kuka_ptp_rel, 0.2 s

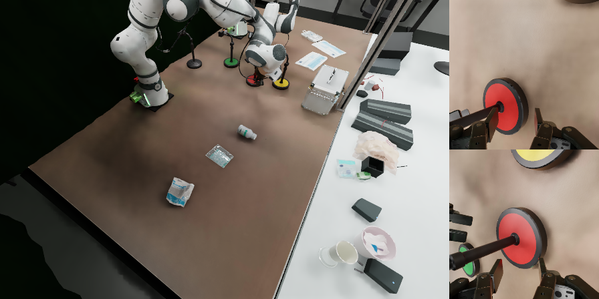R joints 11 39 23 -103 30 126 -31, 451 -96 70, -42 45 -79, 51 -60 -62, 49. L joints 21 59 -60 -125 90 165 70, 387 38 71, 7 -58 -82, -14 80 -58, 49. Camera 816 -1084 765, -29 49 -82, 85 52 1

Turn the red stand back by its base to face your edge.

R: PTP_REL {A1 0.29, A2 -0.02, A3 -0.32, A4 0.05, A5 0.23, A6 -0.04, A7 -0.09}
R: GRIP(48.0)
L: PTP_REL {A1 -0.30, A2 -0.34, A3 0.35, A4 0.07, A5 -0.26, A6 0.39, A7 0.04}
L: GRIP(48.0)
